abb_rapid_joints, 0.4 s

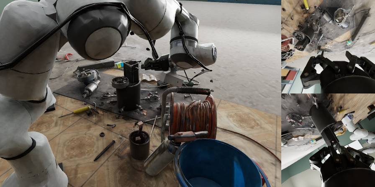R joints -36 32 47 -105 40 101 -90, 516 -24 265, -40 82 -42, -85 -16 51, 22. L joints 1 -62 9 -160 5 125 3, 347 341 390, 46 -2 -89, -1 100 -3, 88. Camera 142 -778 639, 36 77 -53, 91 -42 0
T_ROB_R: MoveAbsJ [-36.0,32.1,47.2,-105.5,40.1,101.3,-90.5], vmax, fine, tool0;
T_ROB_R: g_MoveTo 22.2;
T_ROB_L: MoveAbsJ [1.1,-62.4,8.9,-160.0,4.6,125.1,3.2], vmax, fine, tool0;
T_ROB_L: g_MoveTo 88.4;

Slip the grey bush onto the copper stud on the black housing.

T_ROB_R: MoveAbsJ [-36.1,31.5,47.7,-109.1,40.7,104.2,-92.3], vmax, fine, tool0;
T_ROB_R: g_MoveTo 0.0;
